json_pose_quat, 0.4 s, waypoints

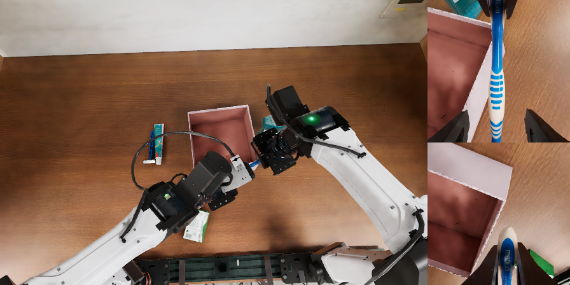R 267 -106 151, 2 29 -96, -89 -43 -15, 13. L 224 -17 151, 39 -49 -78, -88 -44 -16, 44. Camera 66 22 794, 37 -1 -93, -4 -100 -1
{"right": {"position": [0.267, -0.106, 0.151], "rotation": [0.129, -0.844, 0.517, 0.066], "gripper": 0.013}, "left": {"position": [0.224, -0.017, 0.151], "rotation": [0.104, 0.788, -0.520, 0.314], "gripper": 0.044}}

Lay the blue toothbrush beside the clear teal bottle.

{"right": {"gripper": 0.000}, "left": {"position": [0.219, -0.011, 0.166], "rotation": [0.103, 0.788, -0.520, 0.314], "gripper": 0.086}}
